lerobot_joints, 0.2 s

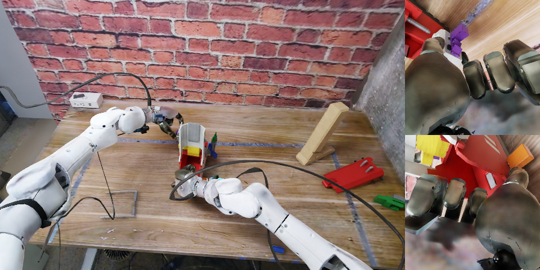R joints -26 -29 -53 -99 -117 35 9, 572 54 43, 71 -8 -70, -12 -99 0, 74, tips -9 -120 249, -8 -209 250, 12 -136 156, 36 -137 150, 50 -146 133. L joints -8 30 73 -45 14 -14 -18, 747 119 108, -4 -28 -96, 99 -11 -1, 33, tips -42 149 229, -41 195 227, -16 150 130, 6 152 125, 21 163 111. Camera 35 -25 880, 68 4 -74, 7 -100 0
{"right_j1.pos": -26.1, "right_j2.pos": -28.9, "right_j3.pos": -52.9, "right_j4.pos": -99.3, "right_j5.pos": -117.0, "right_j6.pos": 34.8, "right_j7.pos": 9.3, "right_grip.pos": 77, "right_thumb_x.pos": -9.4, "right_thumb_y.pos": -120.0, "right_thumb_z.pos": 248.8, "right_index_x.pos": -8.1, "right_index_y.pos": -209.5, "right_index_z.pos": 250.1, "right_middle_x.pos": 12.1, "right_middle_y.pos": -136.3, "right_middle_z.pos": 155.8, "right_ring_x.pos": 36.1, "right_ring_y.pos": -137.3, "right_ring_z.pos": 149.8, "right_little_x.pos": 49.9, "right_little_y.pos": -145.9, "right_little_z.pos": 132.7, "left_j1.pos": -7.5, "left_j2.pos": 30.3, "left_j3.pos": 73.0, "left_j4.pos": -44.6, "left_j5.pos": 13.8, "left_j6.pos": -14.4, "left_j7.pos": -17.9, "left_grip.pos": 35, "left_thumb_x.pos": -42.2, "left_thumb_y.pos": 149.2, "left_thumb_z.pos": 229.1, "left_index_x.pos": -41.3, "left_index_y.pos": 195.0, "left_index_z.pos": 226.8, "left_middle_x.pos": -16.0, "left_middle_y.pos": 150.0, "left_middle_z.pos": 130.3, "left_ring_x.pos": 5.8, "left_ring_y.pos": 151.7, "left_ring_z.pos": 124.8, "left_little_x.pos": 20.9, "left_little_y.pos": 163.2, "left_little_z.pos": 111.0}

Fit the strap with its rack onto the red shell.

{"right_j1.pos": -26.1, "right_j2.pos": -28.9, "right_j3.pos": -52.9, "right_j4.pos": -99.3, "right_j5.pos": -117.0, "right_j6.pos": 34.8, "right_j7.pos": 9.3, "right_grip.pos": 31, "right_thumb_x.pos": -9.4, "right_thumb_y.pos": -120.0, "right_thumb_z.pos": 248.8, "right_index_x.pos": -8.1, "right_index_y.pos": -209.4, "right_index_z.pos": 250.1, "right_middle_x.pos": 12.1, "right_middle_y.pos": -136.2, "right_middle_z.pos": 155.9, "right_ring_x.pos": 36.1, "right_ring_y.pos": -137.3, "right_ring_z.pos": 149.7, "right_little_x.pos": 49.9, "right_little_y.pos": -145.9, "right_little_z.pos": 132.7, "left_j1.pos": -7.4, "left_j2.pos": 30.4, "left_j3.pos": 73.0, "left_j4.pos": -44.5, "left_j5.pos": 13.7, "left_j6.pos": -14.4, "left_j7.pos": -18.0, "left_grip.pos": 0, "left_thumb_x.pos": -42.2, "left_thumb_y.pos": 149.1, "left_thumb_z.pos": 229.1, "left_index_x.pos": -41.3, "left_index_y.pos": 195.1, "left_index_z.pos": 226.8, "left_middle_x.pos": -16.0, "left_middle_y.pos": 149.9, "left_middle_z.pos": 130.4, "left_ring_x.pos": 5.8, "left_ring_y.pos": 151.7, "left_ring_z.pos": 124.7, "left_little_x.pos": 20.9, "left_little_y.pos": 163.2, "left_little_z.pos": 111.0}
